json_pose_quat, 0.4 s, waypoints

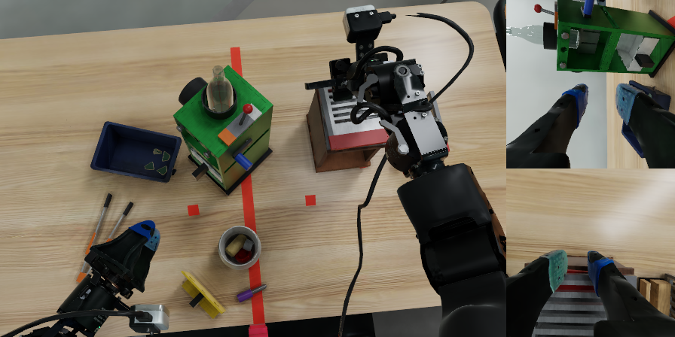R 477 -189 149, 53 3 -85, 7 -100 1, 17. L 244 133 189, 75 -63 -21, -26 0 -96, 25. Camera 149 0 813, 26 -3 -96, -10 -99 0
{"right": {"position": [0.477, -0.189, 0.149], "rotation": [0.005, -0.960, -0.036, -0.278], "gripper": 0.017}, "left": {"position": [0.244, 0.133, 0.189], "rotation": [0.218, -0.387, 0.673, -0.591], "gripper": 0.025}}

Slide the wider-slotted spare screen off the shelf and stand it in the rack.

{"right": {"position": [0.446, -0.192, 0.149], "rotation": [0.006, -0.958, -0.035, -0.285], "gripper": 0.016}, "left": {"position": [0.245, 0.133, 0.189], "rotation": [0.219, -0.391, 0.671, -0.591], "gripper": 0.024}}
